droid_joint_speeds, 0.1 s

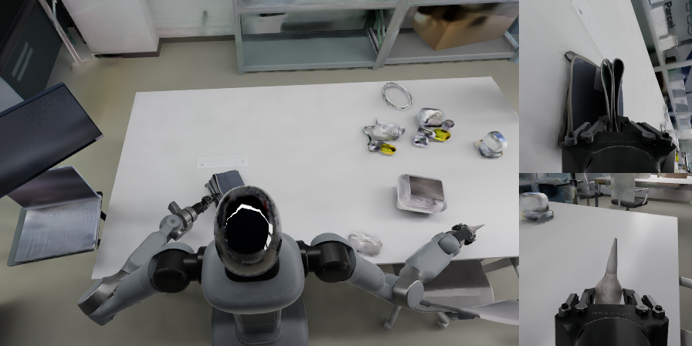R joints -82 41 68 45 54 -12 8, 196 -1016 49, 32 -82 -48, -93 -36 0, 44. L joints 91 -36 -17 -111 -116 12 -5, 438 169 86, 69 -56 -45, 20 -45 87, 16. Camera -196 -16 1339, 51 -2 -86, -6 -100 -1

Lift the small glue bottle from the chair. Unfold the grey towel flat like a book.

[-0.49, 0.18, 0.35, 0.77, 0.11, -0.35, 0.19, 1.00, -0.64, 0.01, 0.13, -0.67, -0.28, -0.18, -1.51, 1.00]
